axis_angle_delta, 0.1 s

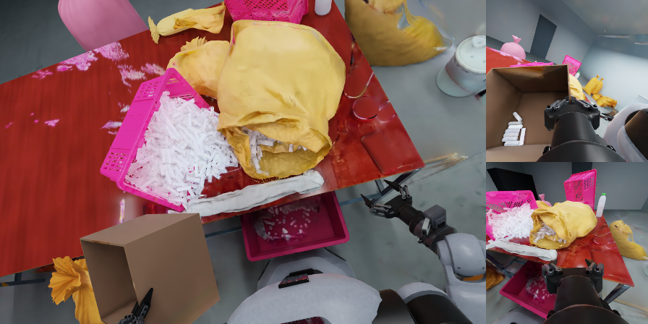R 304 -316 152, 79 25 -56, 29 -96 -3, 90. L 156 331 447, 83 -46 -31, -29 -83 48, 6. Camera 158 -30 1056, 37 12 -92, -22 -95 -21

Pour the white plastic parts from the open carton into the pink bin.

left position: 0.7 -3.1 -1.0; rotation: -1.00 0.02 -0.08 9.7; gripper: 0.0
